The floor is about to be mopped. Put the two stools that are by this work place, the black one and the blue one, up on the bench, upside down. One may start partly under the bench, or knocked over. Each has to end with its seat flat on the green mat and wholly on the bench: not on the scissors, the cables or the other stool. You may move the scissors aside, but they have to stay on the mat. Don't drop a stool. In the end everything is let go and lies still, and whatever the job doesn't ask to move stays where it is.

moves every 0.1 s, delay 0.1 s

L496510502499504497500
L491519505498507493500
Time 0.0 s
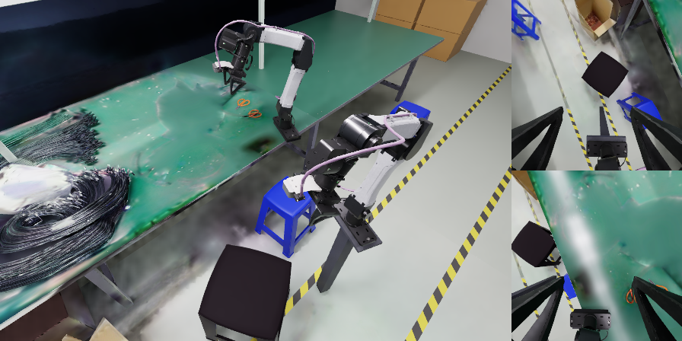C547 R467649513459590483466502594090 L529647348457589483465501594090

L486531508497511489500
L482538509496514487500
L485533506495512489500
L485533505494512490500
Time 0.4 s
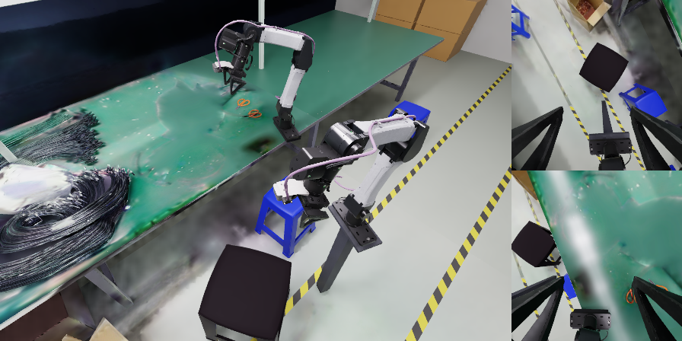C547 R467649513459590483466502594090 L524658353468594488478505598090

L485533506493513490500
L486531506493513491500
L486535507493513490500
L486536507493513490500
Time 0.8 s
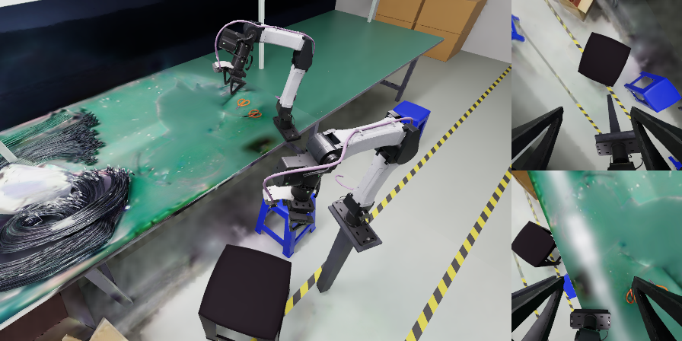C547 R467649513459590483466502594090 L521669356476596487492511599090

L487534507494513490500
L487536508494513490500
L488537509493514490500
L490535510493513490500
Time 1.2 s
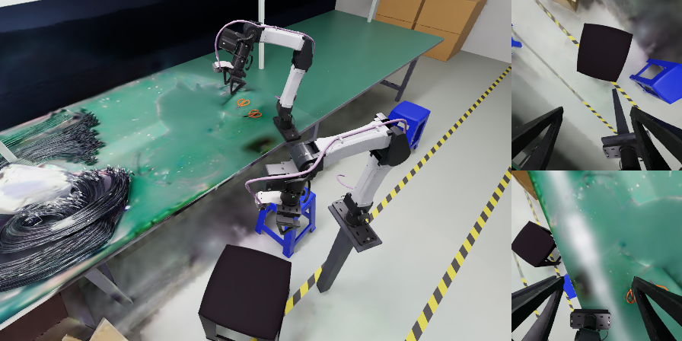C547 R467649513459590483466502594090 L517680360485598486508516598090

L491537510493514490500
L491539510493514490500
L493538510493513490500
L494539511493514489500
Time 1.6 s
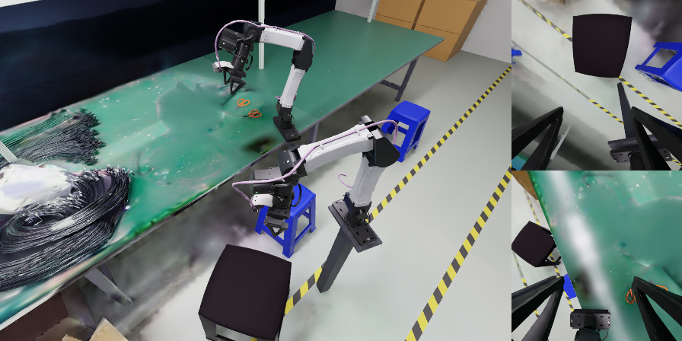C547 R467649513459590483466502594090 L514692364493598482524519595090

L495540511492514490500
L496538511493514490500
L498540511493514490500
L498540511492514490500
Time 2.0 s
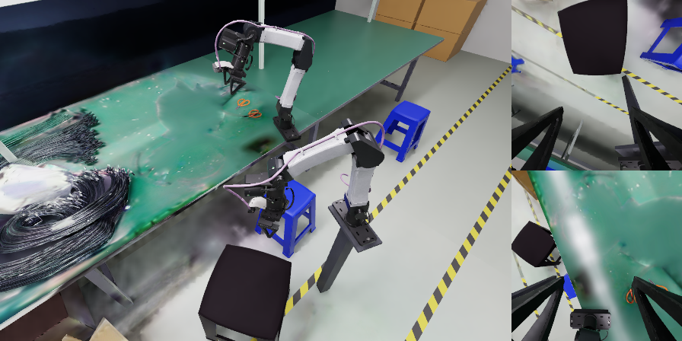C547 R467649513459590483466502594090 L512705369500597477539521589090

L499540511492514490500
L501541512492515490500
L502542511492515490500
L503541511492515490500
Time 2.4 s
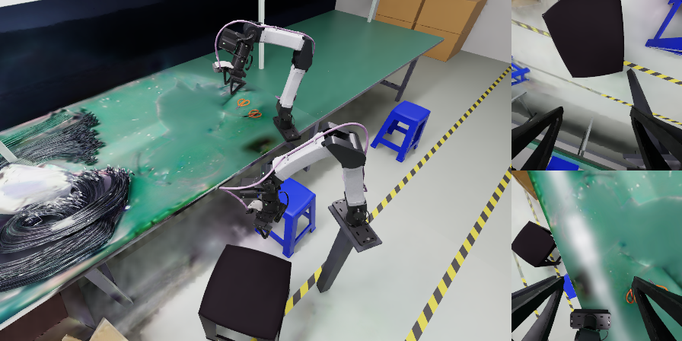C547 R467649513459590483466502594090 L511718374505595471554522581090

L504541511492515490500
L506541511492515491500
L507540511492515491500
L508541511492515491500
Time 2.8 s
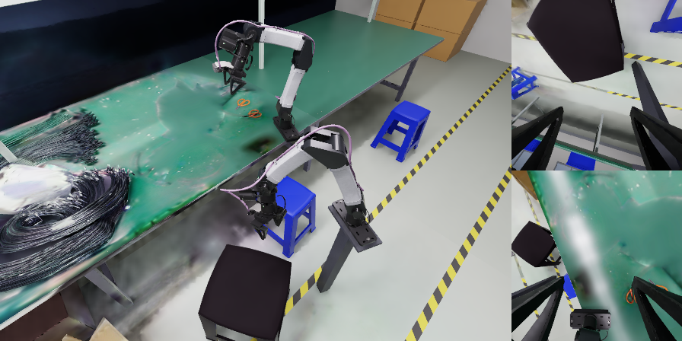C547 R467649513459590483466502594090 L512731379508593464568522570090

L508542511492516491500
L509541510492516491500
L511541509492516491500
L511541509492516491500
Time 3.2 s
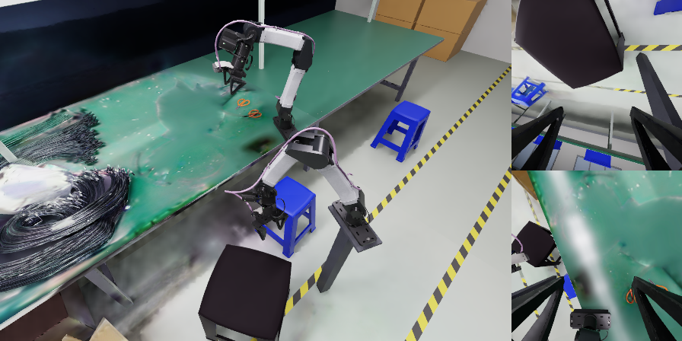C547 R467649513459590483466502594090 L513744384509590457580519557090

L511540508492516492500
L510540508492516492500
L509539509492517493500
L508539509492517494500
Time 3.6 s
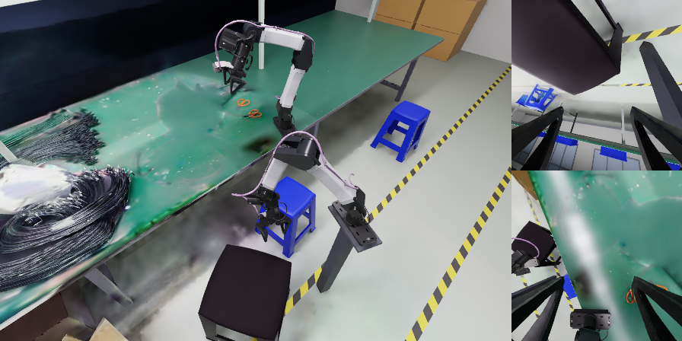C547 R467649513459590483466502594090 L517758388508587451589516542090

L510539509492517494500
L512539508492517493500
L513538507492517493500
L514538507493518493500
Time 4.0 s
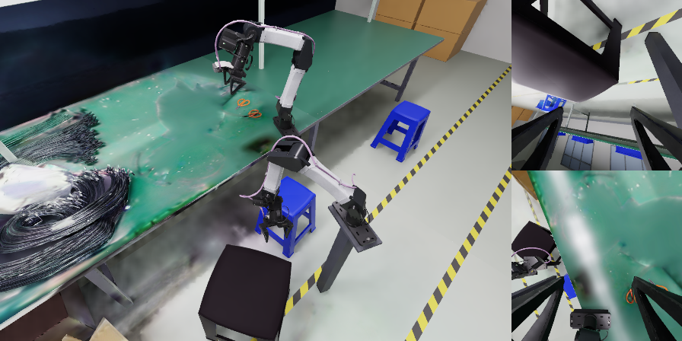C547 R467649513459590483466502594090 L520771392504583445596513526090

L516538507493518493500
L517537506493518493500
L517538502492518494500
L517539498491518494500
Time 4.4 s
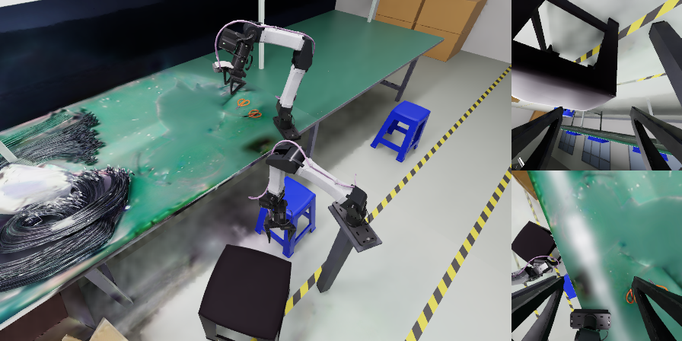C547 R467649513459590483466502594090 L525784396497581442599509507090

L517538495491517494500
L516538488491517493500
L515536482490516493500
L513534479490515494500
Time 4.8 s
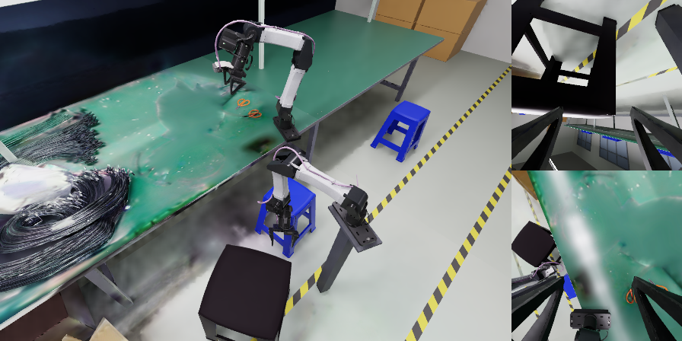C547 R467649513459590483466502594090 L529797396491578439599505491090

L511523482491512495500
L509517481492511495500
L507513482492509495500
L506513481492509496500
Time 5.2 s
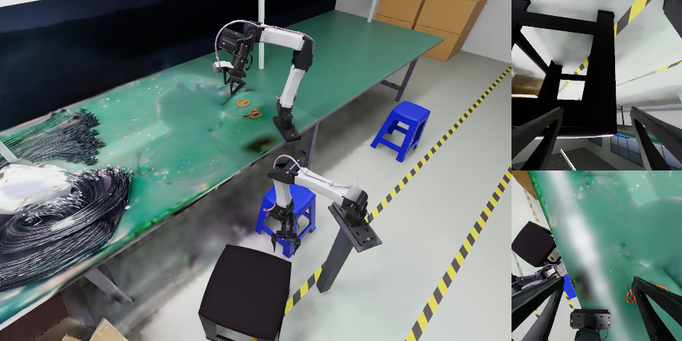C547 R467649513459590483466502594090 L530805392486576436598502481090

L509512480492507495500
L510509480492506495500
L509507481493505495500
L510506481493504495500
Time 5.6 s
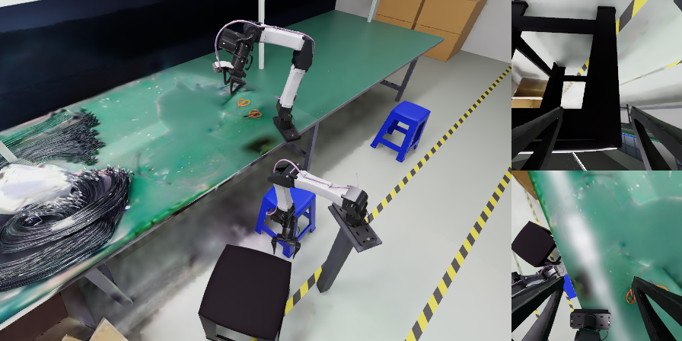C547 R467649513459590483466502594090 L530809390483574435597500475090

L509505482493504496500
L509506483493503496500
L510505483493503496500
L511503484494502495500
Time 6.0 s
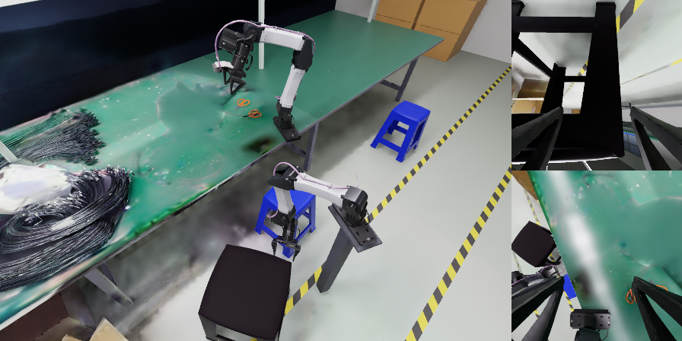C547 R467649513459590483466502594090 L530811388481573435596500472090

L511500485494502496500
L510499487495501496500
L511499487494501496500
L512499487494501495500
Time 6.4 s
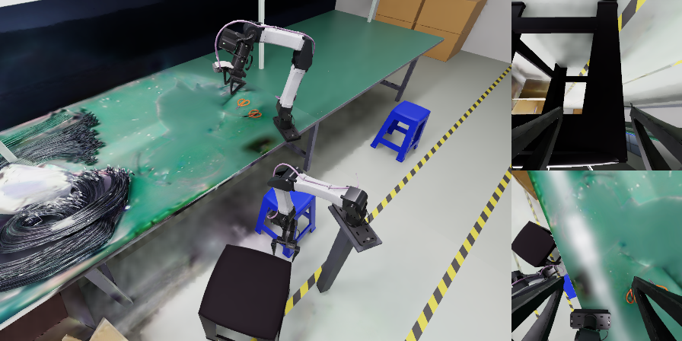C547 R467649513459590483466502594090 L529812388480573435596500471090

L512498486494501495500
L512498488495500495500
L509498490496500496500
L507498494497500497500
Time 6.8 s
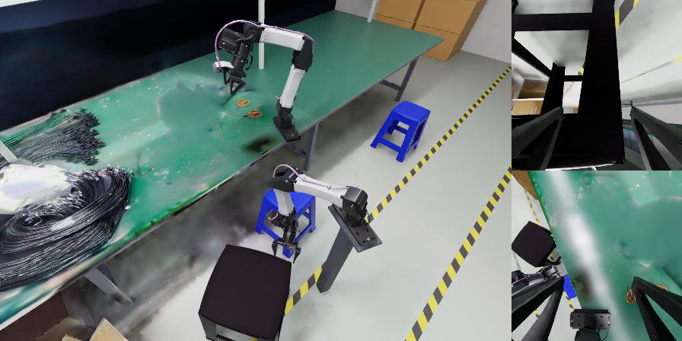C547 R467649513459590483466502594090 L531812386482572433596497471090

L505499496
L503499498
hold
hold
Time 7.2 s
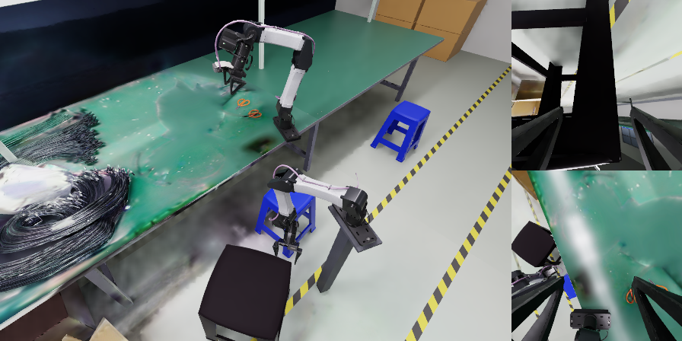C547 R467649513459590483466502594090 L532811385483571431596495471090

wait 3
L499507500502500500500
L498514499
L497525497505499500500
L495532498507499500500
